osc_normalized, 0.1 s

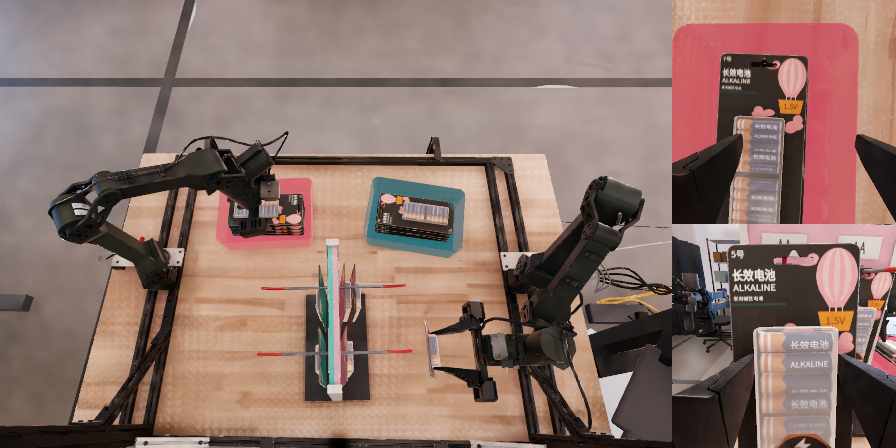R -201 -187 232, -3 100 -2, 100 3 3, 56. L 147 185 118, 6 -32 -94, -100 -8 -4, 79. Camera -312 -7 1026, 42 2 -91, 1 -100 -1

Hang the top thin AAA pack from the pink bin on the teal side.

[-0.009, 0.005, 0.002, 0.000, 0.000, 0.000, 0.63, 0.016, 0.005, -0.005, 0.011, 0.004, 0.006, -0.99]
